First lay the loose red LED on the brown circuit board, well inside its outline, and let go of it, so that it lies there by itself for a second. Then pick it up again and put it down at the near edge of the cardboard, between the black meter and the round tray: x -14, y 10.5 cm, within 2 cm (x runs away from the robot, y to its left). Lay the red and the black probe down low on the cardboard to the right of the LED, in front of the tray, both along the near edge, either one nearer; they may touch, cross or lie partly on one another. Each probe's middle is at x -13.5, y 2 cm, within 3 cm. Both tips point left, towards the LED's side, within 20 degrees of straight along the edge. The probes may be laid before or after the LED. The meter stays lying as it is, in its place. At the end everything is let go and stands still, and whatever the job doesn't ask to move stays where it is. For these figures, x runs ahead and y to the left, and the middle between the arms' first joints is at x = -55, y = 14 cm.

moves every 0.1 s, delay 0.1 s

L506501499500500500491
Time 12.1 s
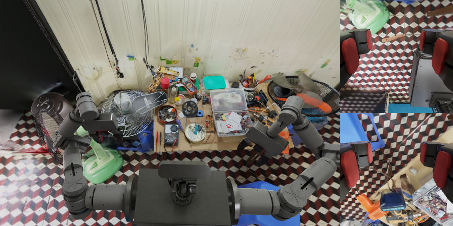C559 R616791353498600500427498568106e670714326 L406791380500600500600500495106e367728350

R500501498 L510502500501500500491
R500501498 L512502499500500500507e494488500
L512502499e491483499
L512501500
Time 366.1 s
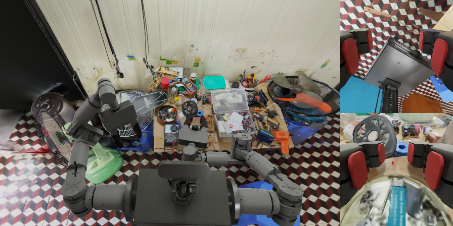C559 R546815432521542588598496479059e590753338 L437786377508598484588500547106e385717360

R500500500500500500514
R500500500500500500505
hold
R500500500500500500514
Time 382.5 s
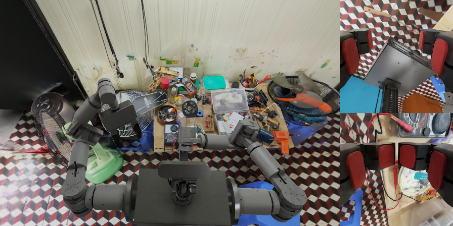C559 R518816381501590543504457590002e582726347 L437786377508598484588500547106e385717360

R499502500
R500502500
R500502500
R499502501
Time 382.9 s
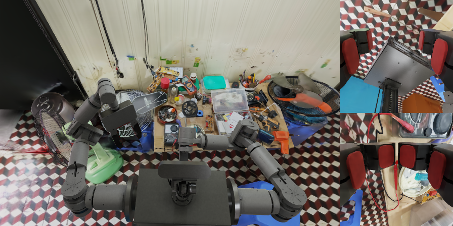C559 R518817381501590543504457590002e582727347 L437786377508598484588500547106e385717360

R499502501
R500503500
R500503500
R500502500
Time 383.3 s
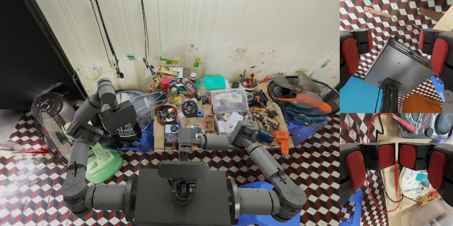C559 R518818381501590543503457590002e583727347 L437786377508598484588500547106e385717360

R500502500
hold
hold
hold
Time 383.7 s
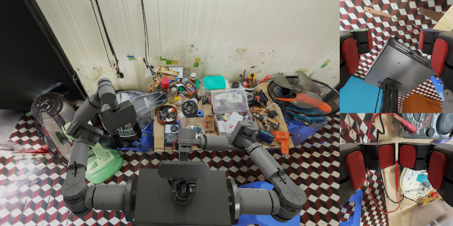C559 R518819381501590543503457590002e583728347 L437786377508598484588500547106e385717360

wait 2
R499501501
R500502501
R500502500
R500502500
R500503500
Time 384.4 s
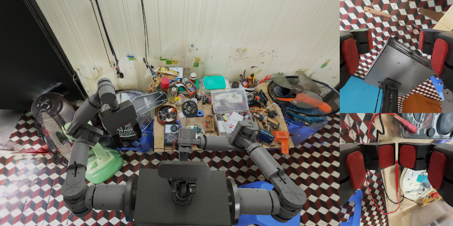C559 R518820381501590543503457590002e583728347 L437786377508598484588500547106e385717360

R500503500
R500502500
R500502501
R500502501
